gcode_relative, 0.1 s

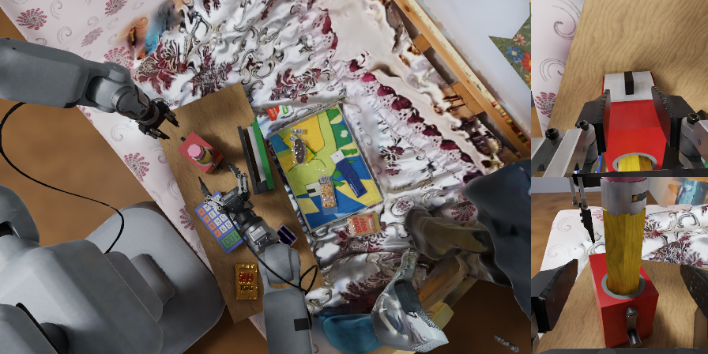R 366 106 261, 6 96 -29, 100 -7 -2, 81. L 340 267 198, 7 -30 -95, 98 21 0, 34. Camera 438 -45 1390, 2 5 -100, 78 -63 -1

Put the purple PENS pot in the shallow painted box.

T1 G91 G1 X-0.7 Y-11.1 Z1.8 A-1.8 B1.0 C-2.9 S81.1
T2 G91 G1 X0.0 Y0.0 Z0.0 A0.0 B0.0 C0.0 S33.6
